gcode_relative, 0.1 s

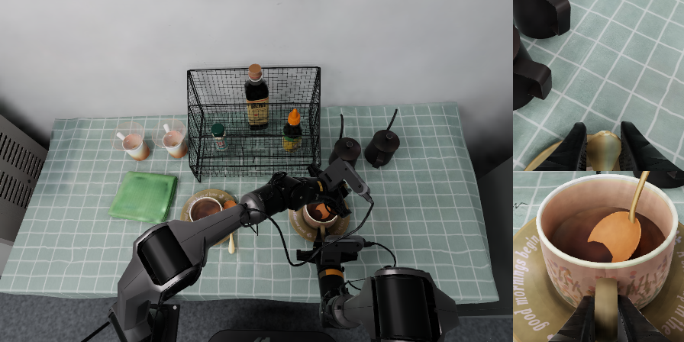R 207 -141 52, 87 -3 -49, -3 -100 1, 11. L 292 -187 148, 29 -66 -69, -89 -44 5, 16. Camera 0 -2 873, 43 3 -90, -2 -100 -5

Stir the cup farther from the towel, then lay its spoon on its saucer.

T1 G91 G1 X0.0 Y0.0 Z0.0 A0.0 B0.0 C0.0 S0.0
T2 G91 G1 X-2.0 Y0.7 Z0.2 A-0.8 B-0.5 C-2.0 S0.0
